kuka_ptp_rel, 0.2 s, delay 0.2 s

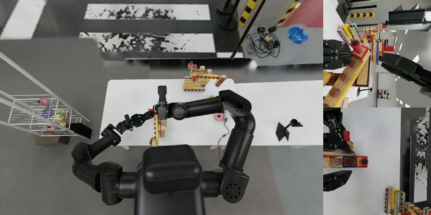R joints -112 -23 111 -119 -161 -10 -72, 442 16 352, 45 0 -89, 1 -100 0, 42. L joints -33 54 -75 -85 53 -39 -25, 440 68 255, 42 -91 0, -91 -42 0, 0. Camera 47 22 1337, 37 0 -93, -2 -100 -1

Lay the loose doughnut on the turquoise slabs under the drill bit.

R: PTP_REL {A1 0.21, A2 -2.48, A3 2.71, A4 -3.39, A5 2.75, A6 -4.80, A7 -1.30}
R: GRIP(43.4)
